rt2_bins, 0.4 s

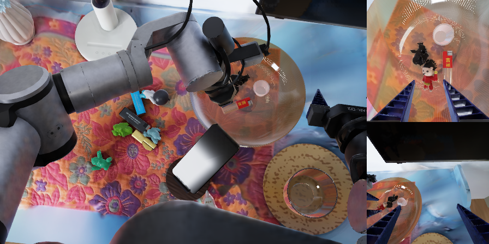R 434 -219 227, 80 12 -59, 14 -99 -2, 103. L 460 3 52, 21 -30 -93, -81 -58 0, 53. Camera 141 16 878, 25 7 -97, 26 -97 0

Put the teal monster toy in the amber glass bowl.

0 128 128 128 128 128 128 0 112 143 175 128 128 128 123
